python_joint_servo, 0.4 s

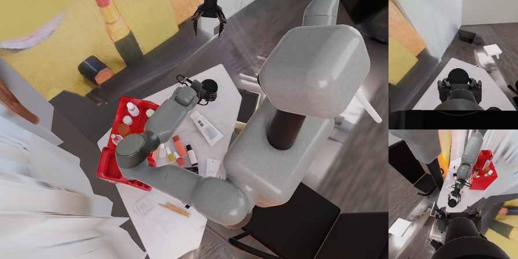R joints 76 42 -134 80 60 32 -80, 423 -302 330, -26 43 -86, 86 51 0, 88. L joints -7 -81 85 -83 -62 24 5, 350 -226 51, 1 -64 -77, -100 -1 0, 82. Camera 59 294 1422, 16 -22 -96, -81 -59 0
right.servo_j([1.324, 0.732, -2.343, 1.393, 1.048, 0.560, -1.395])
right.gripper.move(0.088)
left.servo_j([-0.130, -1.409, 1.475, -1.443, -1.079, 0.413, 0.095])
left.gripper.move(0.082)

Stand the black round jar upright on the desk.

right.gripper.move(0.089)
left.servo_j([-0.113, -1.419, 1.486, -1.412, -1.069, 0.394, 0.103])
left.gripper.move(0.040)
